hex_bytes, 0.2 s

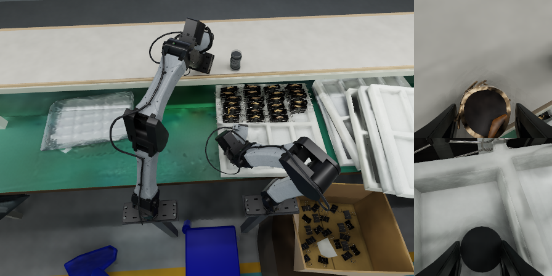R 127 881 461, 12 72 68, 99 -1 -16, 39. L -17 627 670, 25 75 61, 93 0 -38, 57. Camera 918, 0 88 48, 100 0 0

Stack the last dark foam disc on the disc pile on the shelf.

8008008008078087FDB067518046707EB80A7ED69F
